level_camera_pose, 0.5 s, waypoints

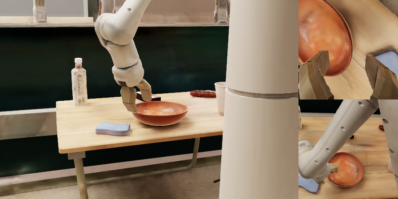R -32 254 979, 23 91 36, -53 42 -73, 109. Camera 345, 0 24 97, 100 0 0
R492563495523591536447542427109

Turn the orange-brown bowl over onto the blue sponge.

R493565494524591534447542426070
